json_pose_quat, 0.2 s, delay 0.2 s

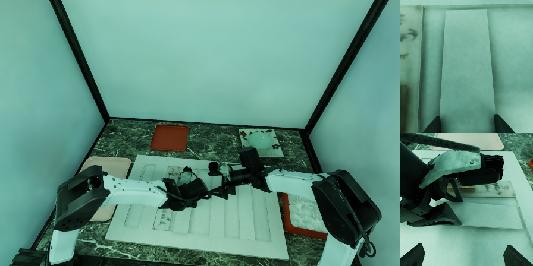R 302 -48 112, 1 88 -48, 100 -1 0, 80. L 285 45 37, 57 -4 -82, -3 -100 2, 53. Camera -111 -31 817, 69 5 -72, 8 -100 1
{"right": {"position": [0.302, -0.048, 0.112], "rotation": [0.361, -0.611, -0.605, -0.363], "gripper": 0.080}, "left": {"position": [0.285, 0.045, 0.037], "rotation": [0.016, 0.954, -0.012, 0.300], "gripper": 0.053}}

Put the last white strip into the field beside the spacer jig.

{"right": {"rotation": [0.360, -0.611, -0.605, -0.362]}, "left": {"position": [0.287, 0.051, 0.033], "rotation": [0.003, 0.949, -0.004, 0.314], "gripper": 0.048}}
